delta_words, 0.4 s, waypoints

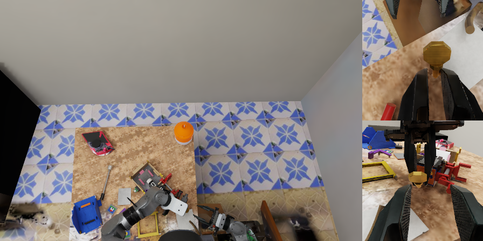R 83 1069 114, -92 -3 39, 40 -11 91, 34. L 28 1083 127, 61 77 -16, -43 15 -89, 10. Camera 1146, 1 90 44, 100 -2 0

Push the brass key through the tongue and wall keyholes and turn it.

R left 4 down 4 near 9 tipaway 2 ccw 1 tipleft 1 open 1 L right 2 up 5 near 1 ccw 1 tipright 1 close 10
